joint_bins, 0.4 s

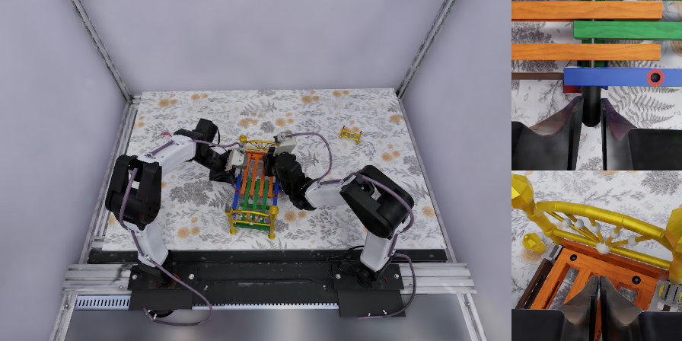R joints 44 104 44 43 22 22, 375 -8 99, 90 36 -26, 29 -92 -26, 3. L joints -20 104 70 -45 43 74, 309 105 67, -8 -69 -72, -99 14 -1, 15. Camera -180 10 949, 51 2 -86, 0 -100 -2

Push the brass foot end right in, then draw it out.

125 141 141 127 125 126 11 128 128 128 128 128 128 0
